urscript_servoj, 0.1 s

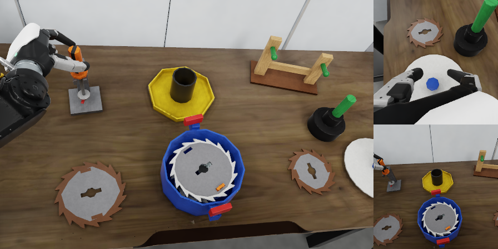R joints -56 -94 107 3 40 -19 -13, 342 -483 111, 14 64 -75, 97 -25 -3, 42, tips -5 109 185, -5 171 180, -14 122 115, -33 124 111, -52 127 109. L joints -53 58 -76 5 -66 22 33, 598 267 188, 39 -73 -57, 90 43 6, 52, tips 9 105 184, 8 176 179, 17 124 114, 36 124 110, 55 128 108. Camera 84 181 724, 50 -20 -84, -16 -98 14
servoj([-0.9703, -1.6448, 1.8636, 0.0510, 0.7032, -0.3338, -0.2308]) # right
rq_move(153) # right
set_thumb([-0.005, 0.109, 0.185]) # right
set_index([-0.005, 0.171, 0.180]) # right
set_middle([-0.014, 0.122, 0.115]) # right
set_ring([-0.033, 0.124, 0.111]) # right
set_little([-0.052, 0.127, 0.109]) # right
servoj([-0.9311, 1.0087, -1.3265, 0.0873, -1.1565, 0.3858, 0.5722]) # left
rq_move(130) # left
set_thumb([0.009, 0.105, 0.184]) # left
set_index([0.008, 0.176, 0.179]) # left
set_middle([0.017, 0.124, 0.114]) # left
set_ring([0.036, 0.124, 0.110]) # left
set_little([0.055, 0.128, 0.108]) # left

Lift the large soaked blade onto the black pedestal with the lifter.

servoj([-1.0905, -1.5853, 1.7970, 0.1177, 0.7871, -0.3423, -0.0259]) # right
rq_move(134) # right
set_index([-0.005, 0.170, 0.180]) # right
servoj([-0.9370, 1.0123, -1.3339, 0.0878, -1.1555, 0.3860, 0.5733]) # left
rq_move(133) # left
